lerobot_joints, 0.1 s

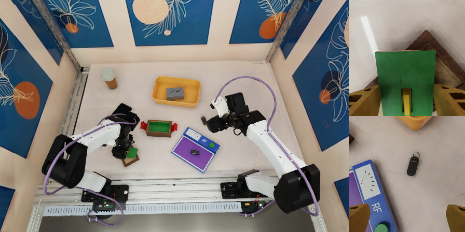R joints 18 65 50 -41 -8 -12, 276 -198 151, 48 30 -83, 52 -85 0, 74. L joints -27 83 44 -55 -9 -104, 190 239 32, -1 18 -98, 97 -22 -5, 52. Camera -172 -12 961, 51 0 -86, -2 -100 -2
{"right_j1.pos": 18.0, "right_j2.pos": 65.3, "right_j3.pos": 50.3, "right_j4.pos": -41.0, "right_j5.pos": -7.9, "right_j6.pos": -12.0, "right_grip.pos": 80, "left_j1.pos": -26.7, "left_j2.pos": 83.3, "left_j3.pos": 44.4, "left_j4.pos": -55.2, "left_j5.pos": -9.2, "left_j6.pos": -104.1, "left_grip.pos": 56}

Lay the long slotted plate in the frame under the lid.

{"right_j1.pos": 18.0, "right_j2.pos": 65.3, "right_j3.pos": 50.3, "right_j4.pos": -41.0, "right_j5.pos": -7.9, "right_j6.pos": -12.0, "right_grip.pos": 81, "left_j1.pos": -26.9, "left_j2.pos": 83.5, "left_j3.pos": 45.1, "left_j4.pos": -55.4, "left_j5.pos": -9.4, "left_j6.pos": -104.3, "left_grip.pos": 51}
